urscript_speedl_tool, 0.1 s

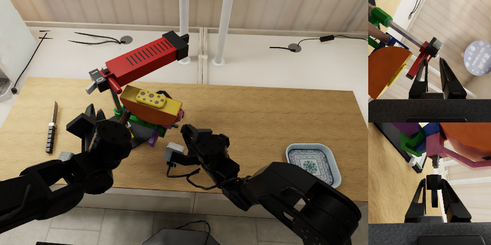R 8 612 353, -43 33 84, 24 -86 45, 24. L -199 452 313, -28 26 92, -54 -84 7, 19. Camera 774, 0 85 53, 100 0 0

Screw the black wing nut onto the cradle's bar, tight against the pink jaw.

speedl(in_tool([0.016, -0.007, 0.012, 0.00, 0.00, 0.00]), a=5) # right
rq_move(218) # right
speedl(in_tool([0.000, 0.000, 0.000, 0.00, 0.00, 0.00]), a=5) # left
rq_move(203) # left
